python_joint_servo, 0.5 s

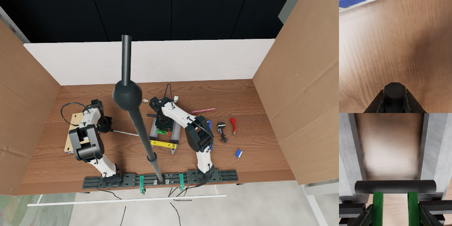R joints 38 111 91 -74 -2 50, 273 -33 117, -8 -1 -100, -22 -97 3, 42. L joints 15 100 69 -56 0 -61, 305 331 77, 4 1 -100, 97 -24 3, 18. Camera -149 -35 1010, 51 -3 -86, -5 -100 0
right.servo_j([0.655, 1.935, 1.591, -1.296, -0.039, 0.875])
right.gripper.move(0.042)
left.servo_j([0.263, 1.746, 1.198, -0.984, 0.004, -1.068])
left.gripper.move(0.018)

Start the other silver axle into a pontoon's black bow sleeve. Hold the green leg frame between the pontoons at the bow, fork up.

right.servo_j([0.671, 1.897, 1.539, -1.254, -0.066, 0.895])
right.gripper.move(0.000)
left.servo_j([0.256, 1.768, 1.176, -0.979, 0.005, -1.085])
left.gripper.move(0.000)
